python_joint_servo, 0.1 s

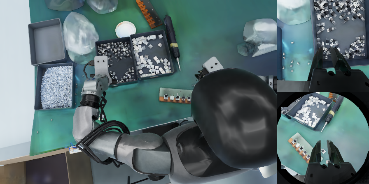R joints -69 -87 94 -42 86 2 -31, 244 -124 98, 63 32 -71, 46 -89 1, 15. L joints -50 67 -42 13 -84 47 13, 332 245 31, 49 -6 -87, -13 -99 0, 19. Camera 38 160 756, 26 -5 -96, -19 -98 0
right.servo_j([-1.200, -1.513, 1.636, -0.733, 1.501, 0.030, -0.535])
right.gripper.move(0.015)
left.servo_j([-0.865, 1.168, -0.738, 0.231, -1.469, 0.824, 0.231])
left.gripper.move(0.019)

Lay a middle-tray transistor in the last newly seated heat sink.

right.gripper.move(0.014)
left.servo_j([-0.869, 1.163, -0.739, 0.240, -1.464, 0.825, 0.230])
